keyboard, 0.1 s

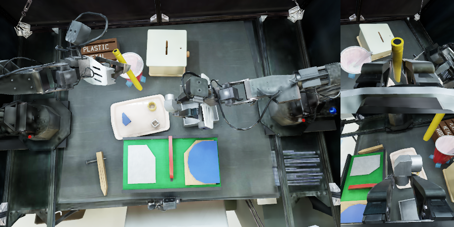R 13 631 152, -83 56 -7, -1 10 99, 27. L -133 565 259, 67 59 45, 74 -50 -45, 17. Camera 852, -1 98 21, 100 1 0

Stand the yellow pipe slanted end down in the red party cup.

R> d7 f9 w3 i5 q4 l3 x27 L> a7 f2 w22 i2 q4 j4 x17
